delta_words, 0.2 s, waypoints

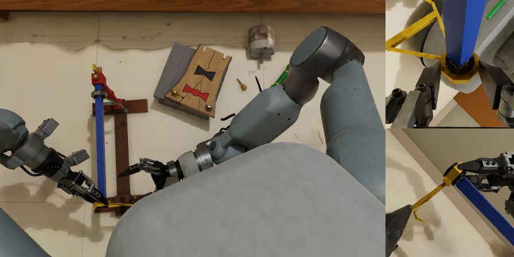R -180 920 35, -94 2 -34, -25 -74 63, 101. L -241 904 2, 62 58 -53, 71 -71 4, 40. Camera 1203, 0 98 22, 100 0 0

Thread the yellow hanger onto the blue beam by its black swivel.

R away 1 tipaway 0 open 1 L away 7 cw 1 close 40
